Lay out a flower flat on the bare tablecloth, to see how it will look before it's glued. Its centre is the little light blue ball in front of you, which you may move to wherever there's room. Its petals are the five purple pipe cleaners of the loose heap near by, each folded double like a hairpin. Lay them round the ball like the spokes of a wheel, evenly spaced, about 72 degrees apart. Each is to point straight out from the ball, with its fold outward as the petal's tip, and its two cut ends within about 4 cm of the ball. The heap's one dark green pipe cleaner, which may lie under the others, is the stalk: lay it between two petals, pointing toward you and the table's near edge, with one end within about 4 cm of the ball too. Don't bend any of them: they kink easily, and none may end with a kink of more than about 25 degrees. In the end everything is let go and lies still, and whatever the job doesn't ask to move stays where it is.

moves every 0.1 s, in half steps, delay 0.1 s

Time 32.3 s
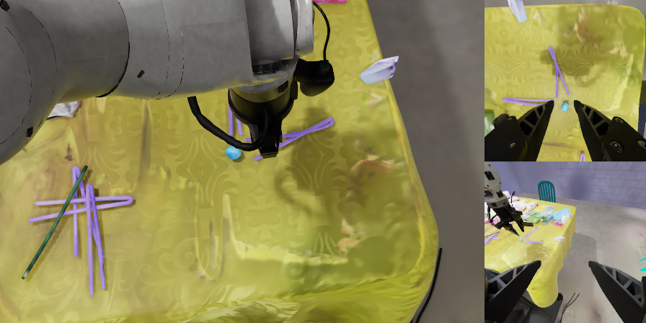C569 R599632299462560571588500547083e596633193 L504676329507600501509501400034e455565285

L489496489
L500502494
hold
hold
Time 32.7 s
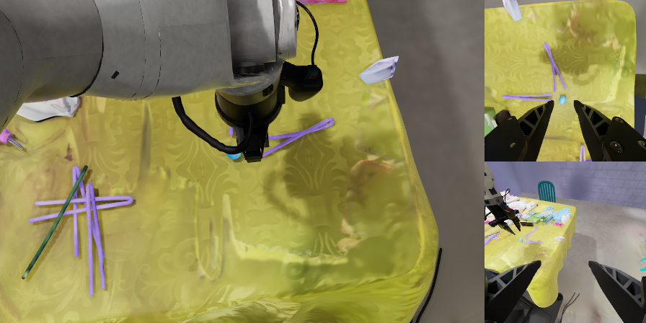C569 R599632299462560571588500547083e596633193 L502674327507600501506500400034e451562284

L499502497e498500499
L493504497500504500500e494502500
L486506499501508498500e485502500
L480510496501512498500e476504501
L472514493501516498500e468508500
L468516488501518498500e462508498
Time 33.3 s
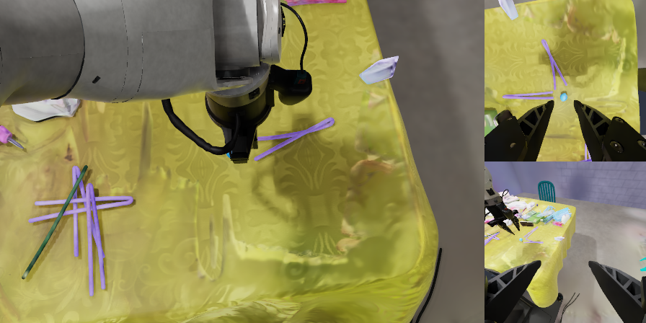C569 R599632299462560571588500547083e596633193 L498675328508600501499502400034e448562283

L465516484501522498500e456510498
L464518477500526496500e452512496
L461520474498530495500e447512492
L457522468499532497500e444516491
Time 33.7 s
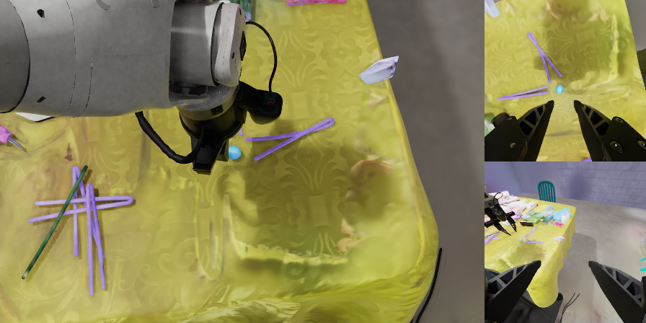C569 R599632299462560571588500547083e596633193 L491678325510599501481503402034e439564283

L455522463499534497500e441518487
L456522455498536495500e438518482
L455522450498538495500e437518479
L453522445497540497500e439520476
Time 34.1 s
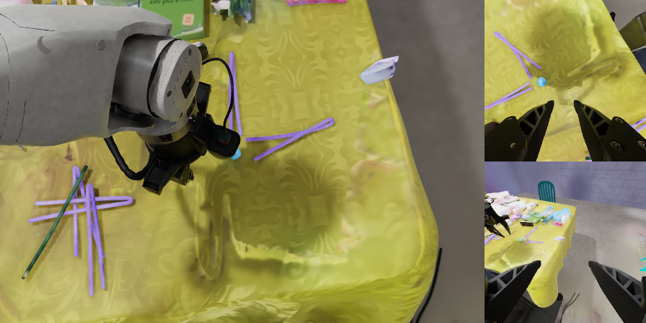C569 R599632299462560571588500547083e596633193 L481682318513599498456504410034e426568279

L454520443499542497500e437522473
L454520443501542498500e439524469
L455518439498540499500e442524466
L457516440500540500500e446524463
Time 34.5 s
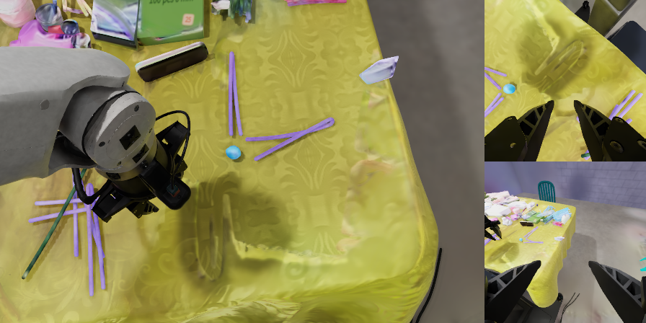C569 R599632299462560571588500547083e596633193 L471686308512599495431505428034e414572273

L457514444502540501500e448522462
L459514447501540503500e452522459
L461512452503538503500e456522459
L464510456504536501500e459520458
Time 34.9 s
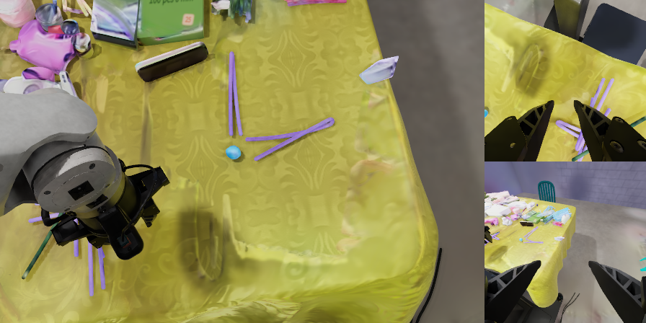C569 R599632299462560571588500547083e596633193 L461689298508599494413504451034e403576266

L464508460503532503500e462518459
L466506465504528506500e468518462
L472504472505526504500e473516464
L477502476505524504500e476512467
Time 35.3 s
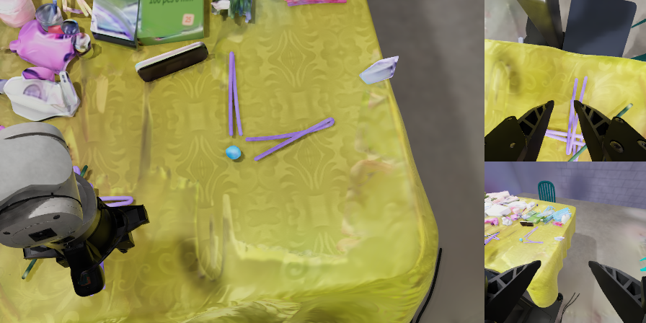C569 R599632299462560571588500547083e596633193 L453691291504600496404502473034e396580258

L479502481505518504500e481510473
L484502485503514503500e485508477
L487502489503510503500e490506483
L494500493502506501500e495504491
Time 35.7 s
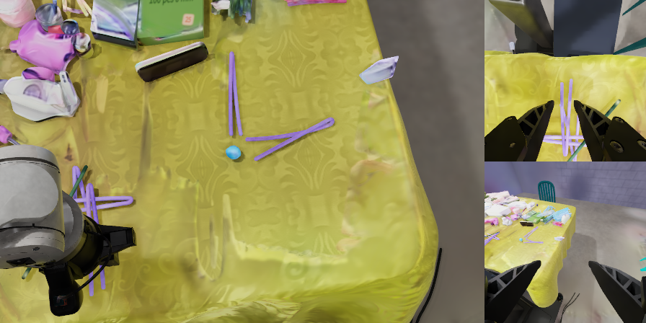C569 R599632299462560571588500547083e596633193 L449691288500600499401500485034e392582252

L500500496e497502497
hold
hold
hold
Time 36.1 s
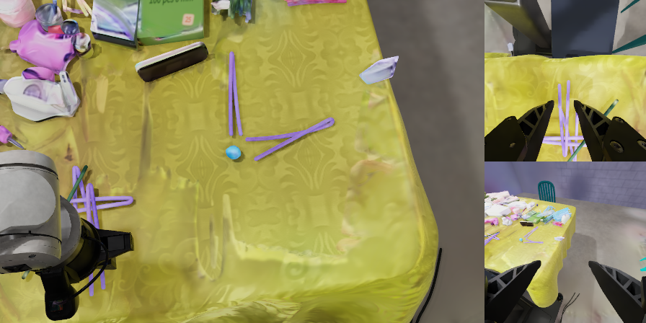C569 R599632299462560571588500547083e596633193 L448691287500600500401500487034e392582251

hold
L500506500
L502512501
L500522500
L499528502
L498522499
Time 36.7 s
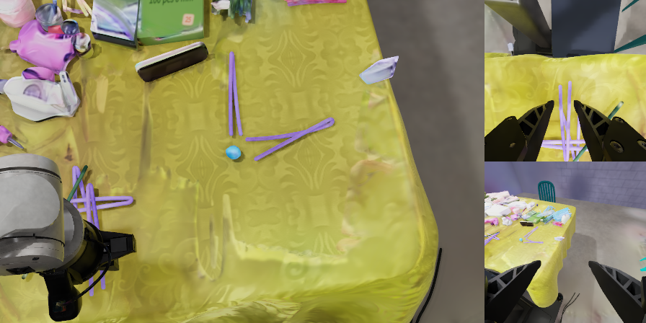C569 R599632299462560571588500547083e596633193 L449694287500600500401500487034e392583252

L498512499
L497508501
L497506501500500500494
L498504499500500500494
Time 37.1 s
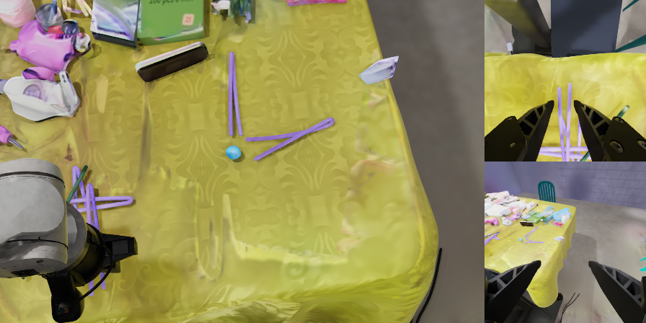C569 R599632299462560571588500547083e596633193 L449696287500600500401500487033e393584253

L500502500499498502488
L500502500499498502488
L499502502500500500488
L497502501500500500489
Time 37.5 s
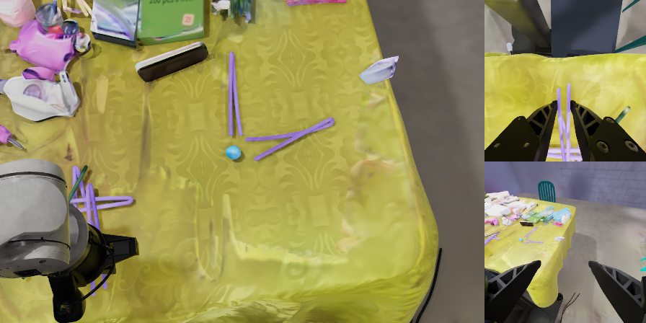C569 R599632299462560571588500547083e596633193 L449696287500600499401500487019e393585254

L497502501500500500490
L498500499500500500491
L498500499500500500494
L500500500500500500494
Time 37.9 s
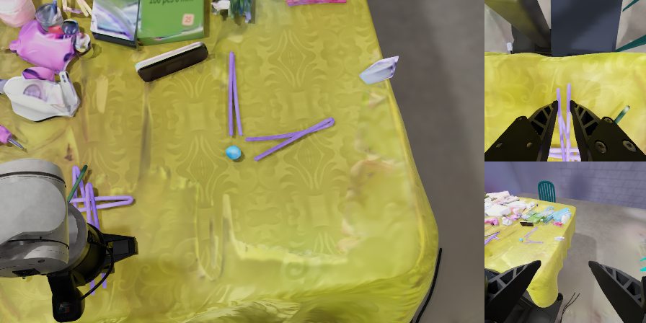C569 R599632299462560571588500547083e596633193 L449696287500600500401500487017e393585254

L500490500500500500504
L500480500
L504458501
L509440504
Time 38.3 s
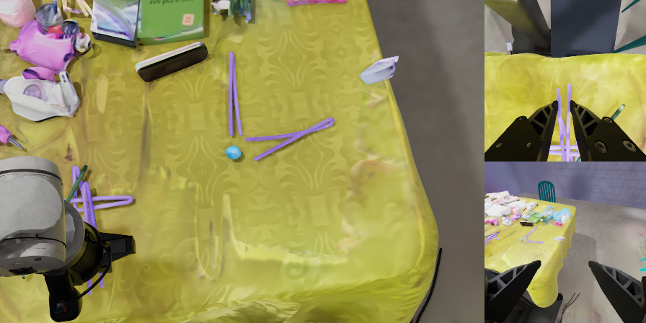C569 R599632299462560571588500547083e596633193 L448694287500600499401500487017e393583253

L532430517503516499500
L554428528503534499500
L557442531502532501500
L549458528502522501500
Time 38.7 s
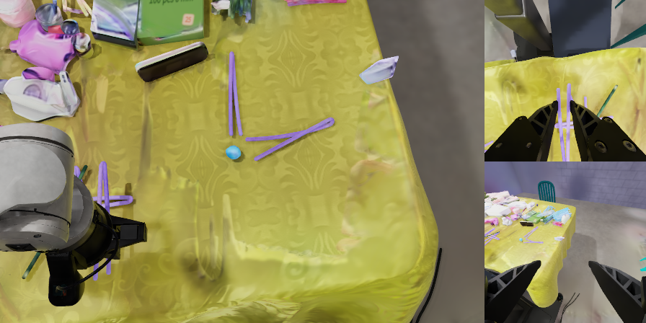C569 R599632299462560571588500547083e596633193 L455681290500600499400500500017e394578255

L544466526500520500500
L544466526500520500500
L525478518502512501500
L508492507
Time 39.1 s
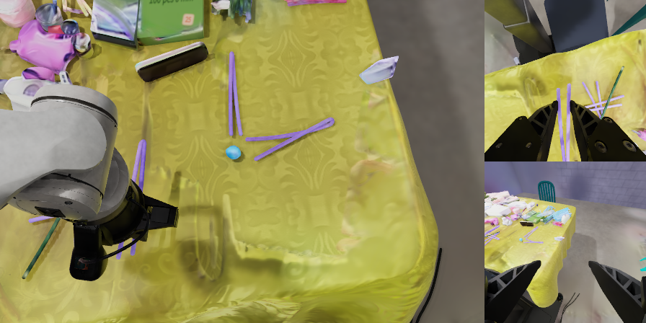C569 R599632299462560571588500547083e596633193 L464675294500600499401500514017e400574262

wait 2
L500498504e500500500
L505500515504502500500e503498503
L512504529510506497500e509496510
L519506538514508497500e516494515
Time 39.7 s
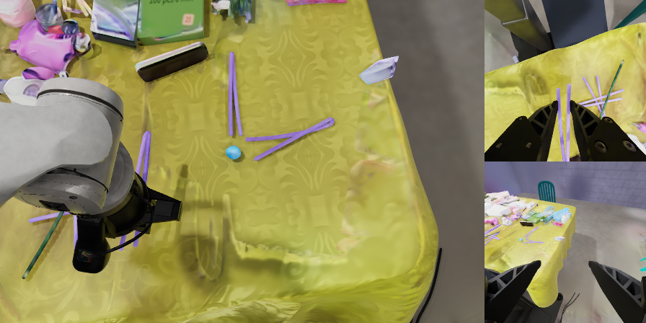C569 R599632299462560571588500547083e596633193 L465674297500600502401500516017e402573263

L523506550519512497500e521492519
L531504562521516495500e527490524
L539504571524520494500e532490528
L548502575526524495500e538490530
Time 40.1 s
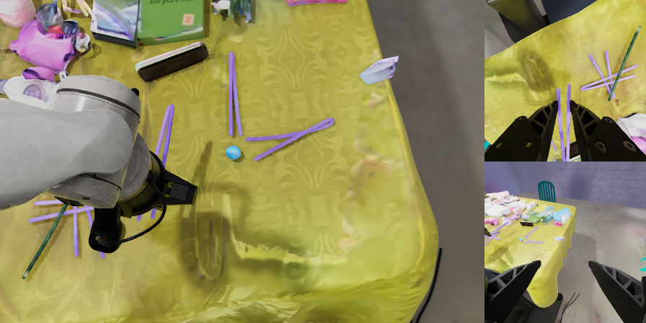C569 R599632299462560571588500547083e596633193 L471676308504599516404500526017e406572267

L557500574527530496500e541488531
L566498571528536494500e546488531
L573496565526542493500e548488530
L580494558526548495500e553488529
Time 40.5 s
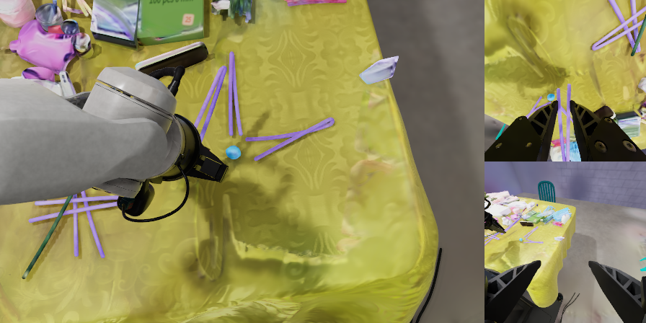C569 R599632299462560571588500547083e596633193 L484676323514593533413496549017e415570274

L586494545525554497500e557488529
L590498529522558498500e562488529
L587504515519562501500e565490526
L582510498517566507500e566492524
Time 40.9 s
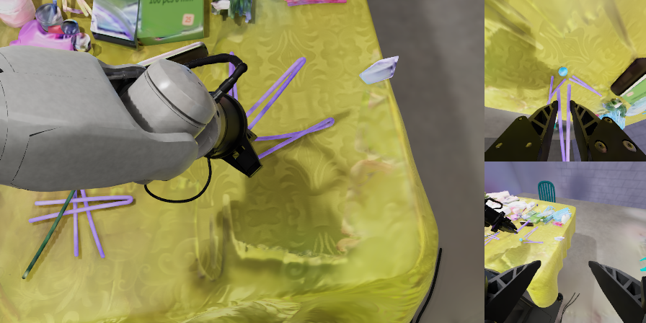C569 R599632299462560571588500547083e596633193 L502675330532587539439487578017e427567280

L573516484513568511500e567494520
L563522471509570514500e567494516
L546526466507570520500e566494513
L526532461506568524500e565494509
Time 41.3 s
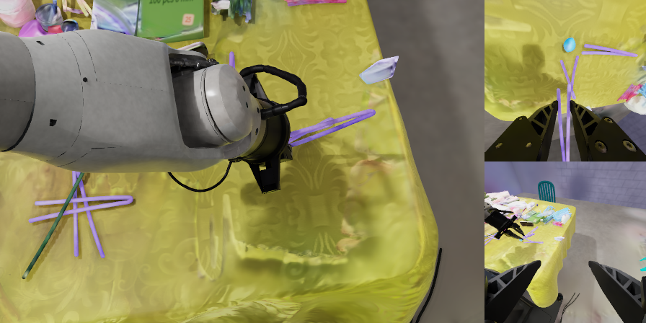C569 R599632299462560571588500547083e596633193 L516680325541587527487477596017e441566284

L511534461504566527500e564496506
L492536465503562531500e561498503
L481530473502558533500e558498501
L471526482501554535500e555500498
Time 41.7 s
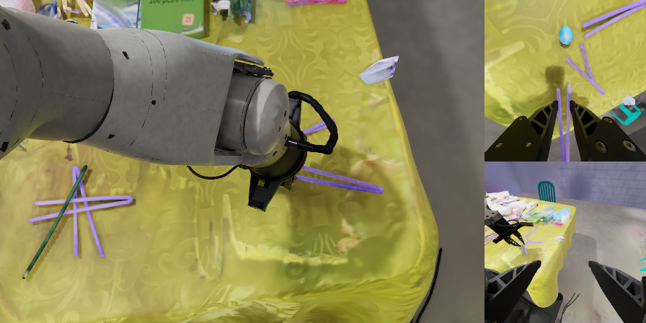C569 R599632299462560571588500547083e596633193 L517687317531595511538478590017e454566285

L465522490504548534500e551500496
L462516498505542532500e545500496
L461510502503536531500e538502496
L467504508502530527500e534502496
